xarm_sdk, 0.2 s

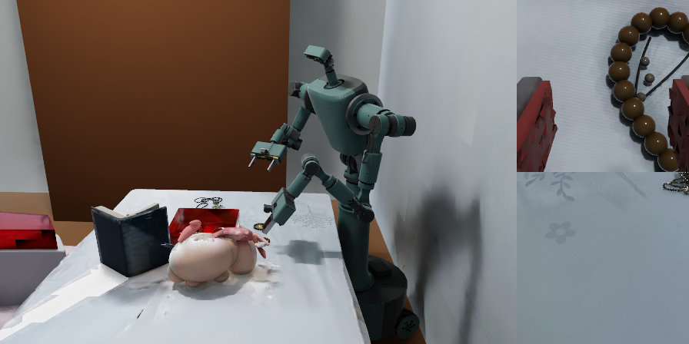R 331 -124 132, 66 59 -46, 67 -74 0, 86. L 482 350 76, 54 -18 -82, -32 -95 0, 29. Camera 1020 1740 837, -32 -88 -34, -94 34 0
right.set_servo_cartesian([331.1, -124.4, 132.3, -179.7, -62.4, 41.6])
right.set_gripper_position(849)
left.set_servo_cartesian([482.3, 350.0, 76.5, 179.7, -34.5, -18.4])
left.set_gripper_position(291)

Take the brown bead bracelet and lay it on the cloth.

right.set_gripper_position(840)
left.set_servo_cartesian([454.8, 360.2, 115.7, 179.8, -31.5, -18.4])
left.set_gripper_position(290)
